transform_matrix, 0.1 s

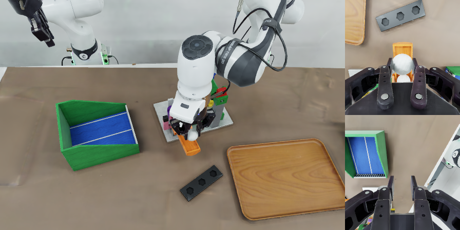R 349 -394 340, -4 13 -99, -96 -29 0, 29. L 584 44 159, 5 4 -100, 28 -96 -3, 39. Camera 1030 -45 896, -58 3 -82, 2 100 2
right matrix: 0.292 -0.956 -0.041 0.349 -0.947 -0.295 0.130 -0.394 -0.137 0.001 -0.991 0.340; gripper: 0.029
left matrix: 0.959 0.280 0.054 0.584 0.277 -0.960 0.044 0.044 0.064 -0.028 -0.998 0.159; gripper: 0.039

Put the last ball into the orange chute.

right matrix: 0.291 -0.956 -0.041 0.349 -0.947 -0.294 0.130 -0.394 -0.136 0.001 -0.991 0.340
left matrix: 0.955 0.296 -0.001 0.567 0.296 -0.955 0.002 0.039 0.000 -0.002 -1.000 0.124; gripper: 0.000
